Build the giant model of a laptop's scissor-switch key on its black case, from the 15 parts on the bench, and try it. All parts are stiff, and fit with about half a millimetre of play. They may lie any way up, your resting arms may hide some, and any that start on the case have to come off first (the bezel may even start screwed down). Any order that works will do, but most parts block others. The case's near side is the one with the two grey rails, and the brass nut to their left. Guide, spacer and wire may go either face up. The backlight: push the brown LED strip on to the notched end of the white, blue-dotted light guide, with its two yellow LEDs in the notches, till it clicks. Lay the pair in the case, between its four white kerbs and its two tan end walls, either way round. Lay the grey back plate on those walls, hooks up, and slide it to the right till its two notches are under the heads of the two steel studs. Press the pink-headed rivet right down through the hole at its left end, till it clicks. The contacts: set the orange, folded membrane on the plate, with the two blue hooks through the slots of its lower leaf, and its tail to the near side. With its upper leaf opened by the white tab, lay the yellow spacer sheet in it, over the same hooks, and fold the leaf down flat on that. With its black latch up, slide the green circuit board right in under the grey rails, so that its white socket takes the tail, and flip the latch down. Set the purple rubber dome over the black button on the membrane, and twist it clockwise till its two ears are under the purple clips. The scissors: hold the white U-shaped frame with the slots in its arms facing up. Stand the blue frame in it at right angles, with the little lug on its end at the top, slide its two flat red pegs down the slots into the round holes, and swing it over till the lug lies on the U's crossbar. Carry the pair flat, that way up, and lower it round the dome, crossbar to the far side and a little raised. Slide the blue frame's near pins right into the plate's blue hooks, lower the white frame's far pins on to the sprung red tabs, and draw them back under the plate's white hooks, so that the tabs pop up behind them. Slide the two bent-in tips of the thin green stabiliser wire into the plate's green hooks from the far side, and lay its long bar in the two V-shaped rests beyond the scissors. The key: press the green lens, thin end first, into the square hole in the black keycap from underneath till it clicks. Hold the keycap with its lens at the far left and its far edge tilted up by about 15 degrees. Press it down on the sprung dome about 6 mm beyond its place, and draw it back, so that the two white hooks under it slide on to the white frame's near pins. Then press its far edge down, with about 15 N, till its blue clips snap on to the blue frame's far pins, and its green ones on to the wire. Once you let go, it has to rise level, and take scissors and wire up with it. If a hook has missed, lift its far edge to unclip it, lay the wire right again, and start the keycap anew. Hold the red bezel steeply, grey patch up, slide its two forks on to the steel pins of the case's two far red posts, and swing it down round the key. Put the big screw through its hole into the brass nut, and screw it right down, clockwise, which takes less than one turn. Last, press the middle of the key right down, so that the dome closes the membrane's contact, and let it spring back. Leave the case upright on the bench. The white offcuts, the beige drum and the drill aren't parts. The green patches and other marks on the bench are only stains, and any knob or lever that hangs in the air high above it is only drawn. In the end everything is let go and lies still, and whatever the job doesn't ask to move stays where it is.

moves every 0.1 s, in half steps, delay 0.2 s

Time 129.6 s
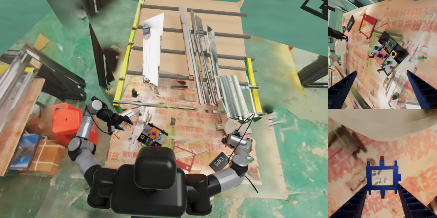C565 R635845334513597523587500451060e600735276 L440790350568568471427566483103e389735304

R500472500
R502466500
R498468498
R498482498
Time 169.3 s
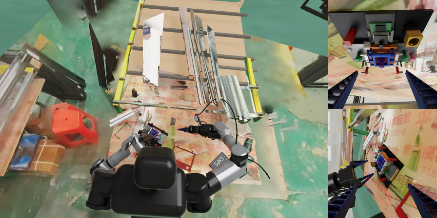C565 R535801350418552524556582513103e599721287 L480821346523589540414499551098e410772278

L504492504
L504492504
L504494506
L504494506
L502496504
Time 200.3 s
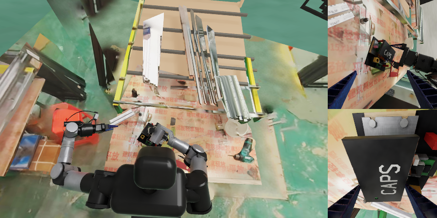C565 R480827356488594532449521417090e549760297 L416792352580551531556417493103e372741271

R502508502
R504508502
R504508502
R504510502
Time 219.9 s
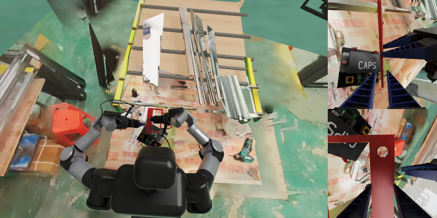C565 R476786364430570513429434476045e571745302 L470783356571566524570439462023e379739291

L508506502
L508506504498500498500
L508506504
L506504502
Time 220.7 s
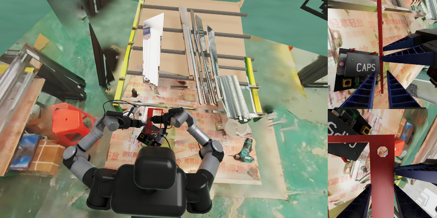C565 R476786364430570513429434476045e571745302 L473785357571566524569439462023e382741292

L508506504
L508506504
L506504502
L504504502
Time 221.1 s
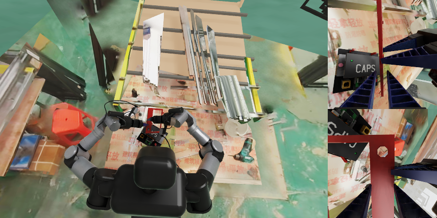C565 R476786364430570513429434476045e571745302 L474787357571566523569439462023e383742293

L504504502
L504502502500498500477
L502498502500498500477
L502498500500500500490
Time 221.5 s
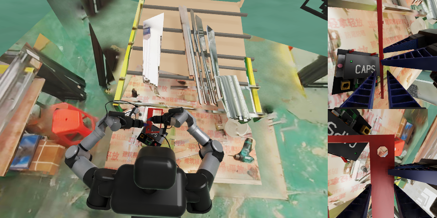C565 R476786364430570513429434476045e571745302 L475788358571566524569439463017e383742293

L500500500500500500495
L500500500500500500495
L500500500500500500495
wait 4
R498500500500500500514
R498500500500500500513
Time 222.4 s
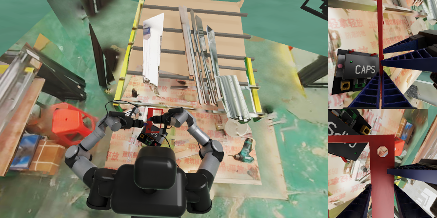C565 R476786364430570513429434476046e571745302 L475787358571566524570439463006e383742293

R500500500500500500509
hold
R514488497
R528474493
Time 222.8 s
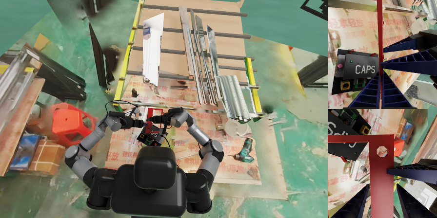C565 R476786364430570513429434476057e571744302 L475788358571566524570439463006e383742293

R536466496
R534466494
R520482497
R508496498
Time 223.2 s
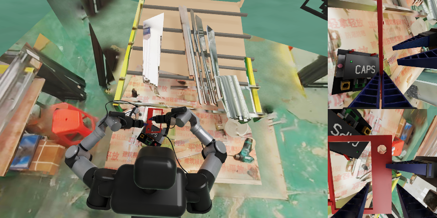C565 R481781363430570513429434476057e575743301 L475788358571566524570439463006e383742293

hold
hold
hold
R541514478484510503519 L500486498519516513495
R580524456470518505519 L500474496541532528495
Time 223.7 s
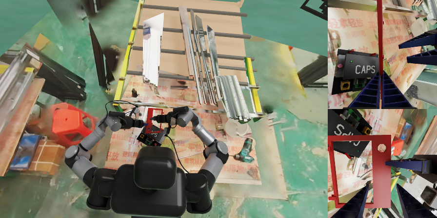C565 R483779363430570513429434476057e578742299 L475788358571566524570439463006e383742293

R599532449466522504528 L504470496546540532495
R595526449466522504519 L504476492544540532495
R597528449464520502519 L502482494542540534495
R597528451464520502511 L502486492540542534495
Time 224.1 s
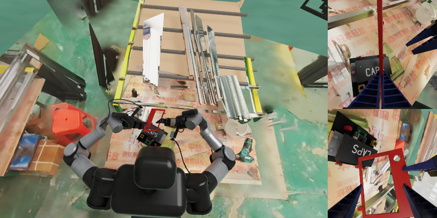C565 R498784354429570507430429499088e587742291 L475783357563572528567466434006e383737296

R597530451462522502506 L502488494538544534495
R599530451462522502500 L500492494536544536495
R557518473480512501500 L502496496534544538495
R518508495496504498500 L502500494534544538495
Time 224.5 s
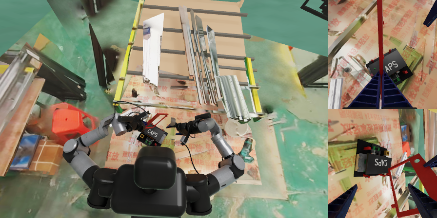C565 R518789343428569498433431528103e596739281 L475781356553578532546505412006e384732301

L502502494532546538495
L502506492530548540495
L502508494528548539495
L502512492524548539495
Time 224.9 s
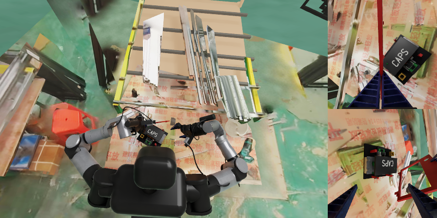C565 R523790340428569497434433534103e598738277 L474781356540584537504539408006e388728306

L502526494522546539495
L502536496522546539495
L500554494511528523495
L500566496502508506495
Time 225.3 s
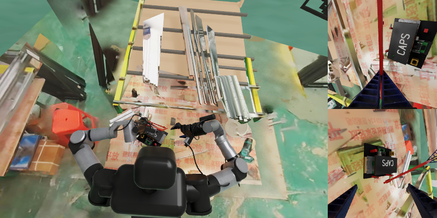C565 R523791341428569497434433534103e598738277 L474785355529587540465549420006e392727310

L498546498
L500516498
hold
hold
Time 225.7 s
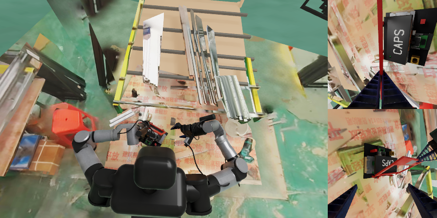C565 R523791341428569497434433534103e598738277 L474795354527587540456548424006e394731310

hold
L502504502
L502508504
L500512506
L500512506
L500510506
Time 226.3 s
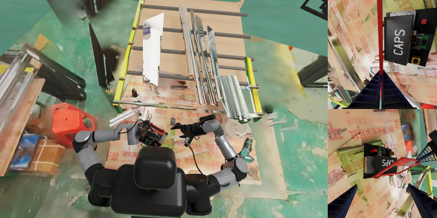C565 R523791341428569497434433534103e598738277 L475796355527587540456549425006e395731310

L502508504
L500508504500502498495
L500508502
L498508504
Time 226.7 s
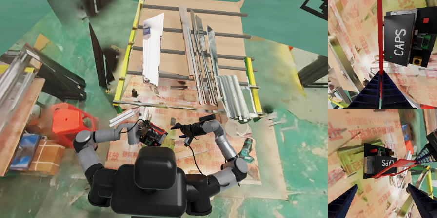C565 R523791341428569497434433534103e598738277 L475797356528587540456549425006e395732310

L500506504
L502504502
L504504498
L506502498
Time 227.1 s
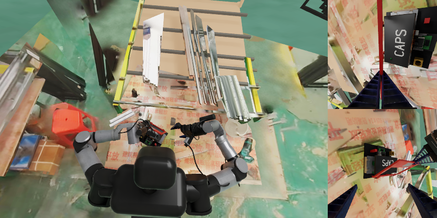C565 R523791341428569497434433534103e598738277 L475799357528587540456549425006e395733310

L504502500
L504504500500498502495
L504504498
L504504498502498502495
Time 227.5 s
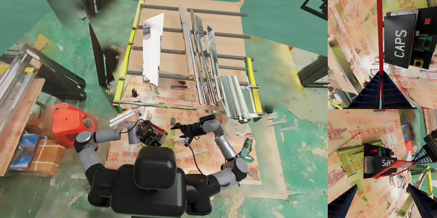C565 R523791341428569497434433534103e598738277 L476799357528587540456549425006e396733310

L504506500502498504495
L504504500
hold
hold
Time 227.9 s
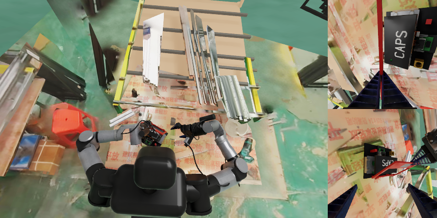C565 R523791341428569497434433534103e598738277 L477800357525587541455549425006e397734310

hold
L494508492508500494495
L489512483516500491495
L489512481510500493495
L491512482510500493495
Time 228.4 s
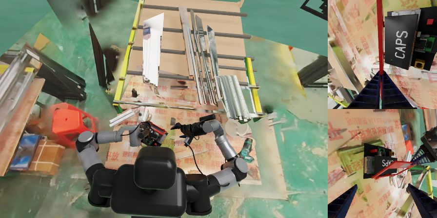C565 R523791341428569497434433534103e598738277 L476801356528585545457553427006e396736309

L491516482516500491495
L489518477519500489495
L491516482512500491495
L491516484512500491495
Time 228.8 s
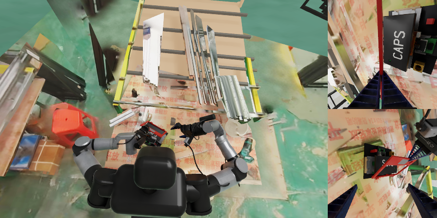C565 R523791341428569497434433534103e598738277 L474803353533577555461564434006e390740301

L491518482516500491495
L489522479517500489495
L491518484512500491495
L491520486512500493495
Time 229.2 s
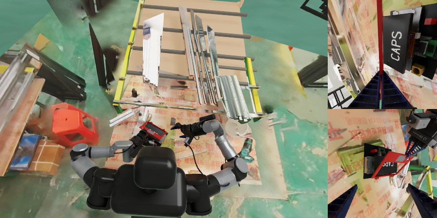C565 R523791341428569497434433534103e598738277 L473806350538567563466574442006e385746292

L491522486516500491495
L491524484517500489495
L493520488512500493495
L493522488512498493495
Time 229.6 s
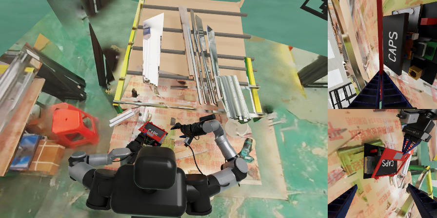C565 R523791341428569497434433534103e598738277 L471810347543557570471582451006e382751281

L493524490517498489495
L493524490516500491495
L492522492512500493495
L494520492512500493495
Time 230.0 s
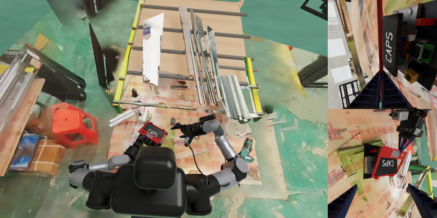C565 R523791341428569497434433534103e598738277 L470814345546545576477589461006e382756271

L494520494512498493495
L494518494510498494495
L494516496508500494495
L496516498508500494495
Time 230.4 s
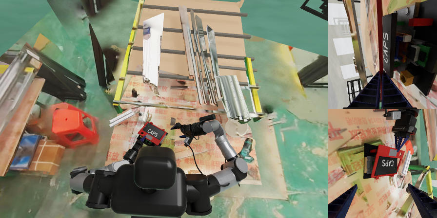C565 R523791341428569497434433534103e598738277 L469818343548535580482594470006e385760263

L496512498506500496495
L496510498506500498495
L498510498506498498495
L498510498506498496495
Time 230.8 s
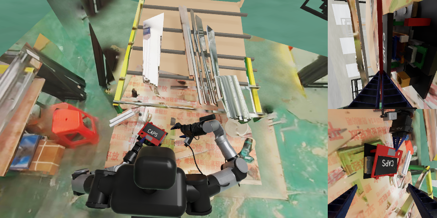C565 R523791341428569497434433534103e598738277 L468820343550528582486596476006e387762261

L498510498506500496495
L498510498506500496495
L498510498506500496495
L498510498
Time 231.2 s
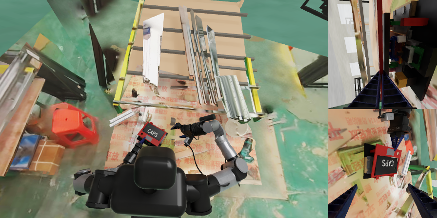C565 R523791341428569497434433534103e598738277 L468822342550523583489597480006e389764261

L498506500502500498495
L498506500504500498495
L498510500506500496495
L500510500506500496495
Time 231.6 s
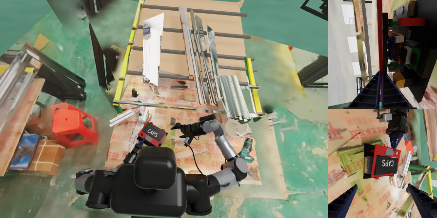C565 R523791341428569497434433534103e598738277 L468823342551519584490598483006e391765262

L500510500506500498495
L498508498506500498495
L498504498
hold
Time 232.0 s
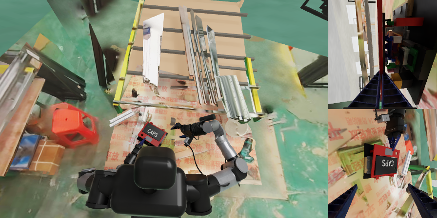C565 R523791341428569497434433534103e598738277 L468825342551514585493599488006e393767263

hold
hold
L500500500500500500540
L500500500500500500540
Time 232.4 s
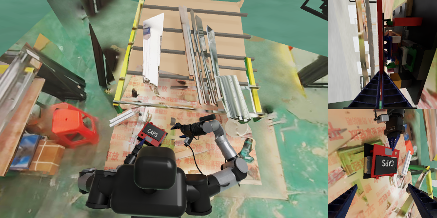C565 R523791341428569497434433534103e598738277 L468826341551513585493599489006e394767263

L500500502500500500540
L500500502500500500526
L500500500500500500512
hold
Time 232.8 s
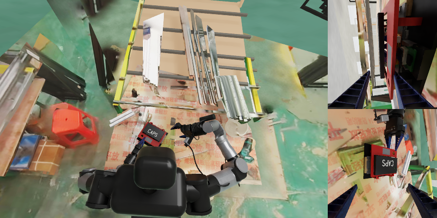C565 R523791341428569497434433534103e598738277 L468826342551513585493599489052e394767263

L493500490
L487498479
L485498473
L489496477
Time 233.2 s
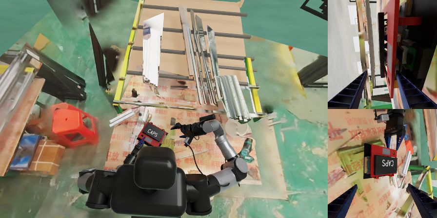C565 R523791341428569497434433534103e598738277 L467825340551513585493599489060e393767263

L489490479
L487484479
L487484477
L489484479
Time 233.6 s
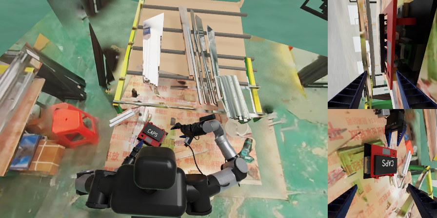C565 R523791341428569497434433534103e598738277 L464824336551513585493599489060e390765260

L493478484
L494474490
L496472492
L496472494
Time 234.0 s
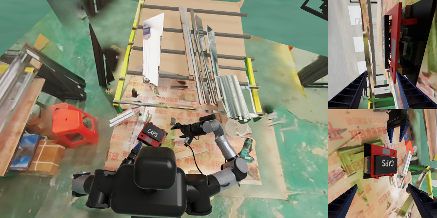C565 R523791341428569497434433534103e598738277 L462820332551513585492599489060e386762258

L496472494
L494472494
L496480496
L498492500e497498488
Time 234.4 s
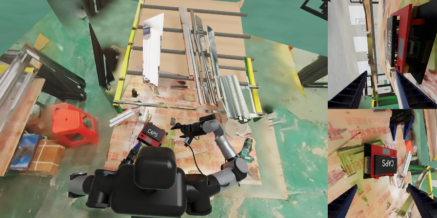C565 R523791341428569497434433534103e598738277 L461814331551513585493599489060e383759257

Le500500490
hold
hold
hold
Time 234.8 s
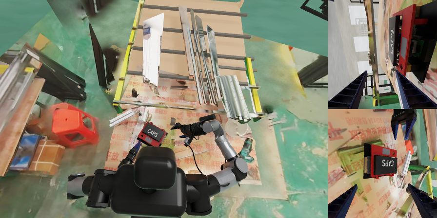C565 R523791341428569497434433534103e598738277 L461813330551514585493599489060e382758256

L492494542477494477496
L484492583456488456500
L481484605456486450487
L483494601454484452489
L481504601454482454489
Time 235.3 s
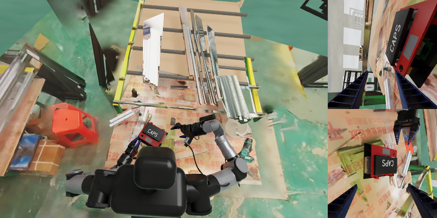C565 R523791341428569497434433534103e598738277 L459813341550521584515593467054e380755261

L483506603456480452494
L477518605456478454492
L477522605456476454494
L477530605456472456500
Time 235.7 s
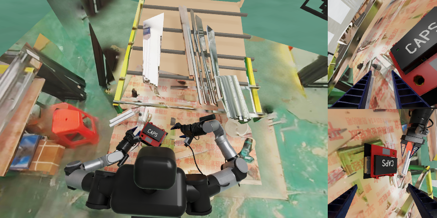C565 R523791341428569497434433534103e598738277 L455816361548534581552564443041e380752272

L477534605456470456500
L477544603458470458500
L475554601458470460500
L483534559477482479500
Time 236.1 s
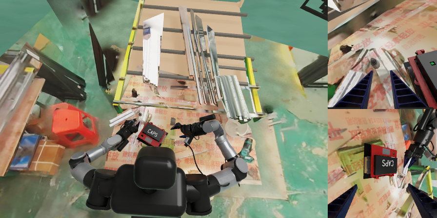C565 R523791341428569497434433534103e598738277 L451824382545545577579519442037e385752284

L489506523496494498500
hold
hold
hold
